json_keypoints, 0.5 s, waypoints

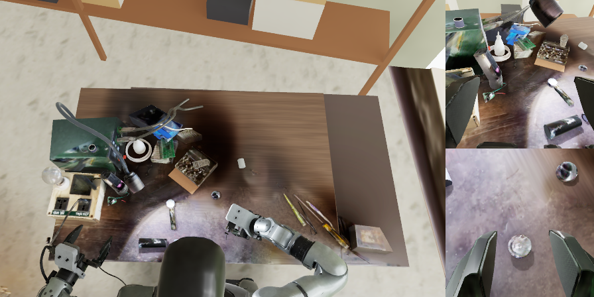R 242 -69 68, 24 57 -79, 92 -40 0, 43. L 154 295 219, 92 -29 -27, -29 -96 5, 82. Camera 21 -31 1145, 40 1 -92, 7 -100 2
{"right": {"points": [212.8, -136.6, 162.1, 213.3, -56.1, 67.7, 271.0, -81.2, 67.6]}, "left": {"points": [44.3, 330.6, 251.0, 139.5, 246.6, 221.1, 169.2, 343.8, 216.0]}}

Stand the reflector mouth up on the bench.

{"right": {"points": [239.2, -77.8, 183.9, 213.7, -56.0, 64.4, 273.3, -77.2, 64.6]}, "left": {"points": [44.3, 330.6, 251.0, 139.5, 246.7, 221.2, 169.1, 344.0, 216.1]}}
